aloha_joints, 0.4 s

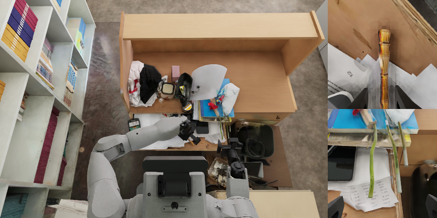R joints 40 -9 -15 132 -13 -36 6, 375 -331 125, 85 0 -53, 0 -100 0, 89. L joints 45 20 -80 -90 -28 20 76, 434 -112 14, -10 -17 -98, -69 72 -5, 29. Camera 57 27 1351, 39 1 -92, 0 -100 -1
[0.789, 0.357, -1.390, -1.568, -0.489, 0.342, 1.321, 0.32, 0.690, -0.153, -0.261, 2.299, -0.221, -0.624, 0.113, 0.99]

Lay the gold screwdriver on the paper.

[0.787, 0.357, -1.389, -1.568, -0.489, 0.348, 1.319, 0.00, 0.690, -0.153, -0.261, 2.299, -0.221, -0.624, 0.113, 0.99]
